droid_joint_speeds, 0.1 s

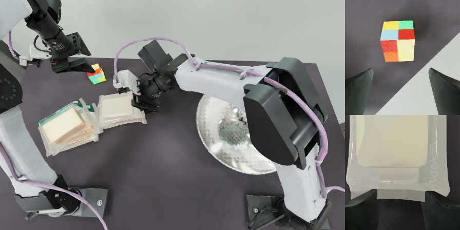R joints 46 133 101 -26 -38 -45, 313 132 29, -15 72 -68, 98 20 -1, 51. L joints 8 130 116 -76 1 -106, 453 333 89, 2 -1 -100, 92 40 1, 82. Camera 55 0 561, 39 4 -92, 4 -100 -2

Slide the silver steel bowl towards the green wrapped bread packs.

[-0.09, -0.12, -0.03, -0.12, -0.05, -0.09, 0.42, 0.00, 0.00, 0.00, 0.00, 0.00, 0.00, 0.06]
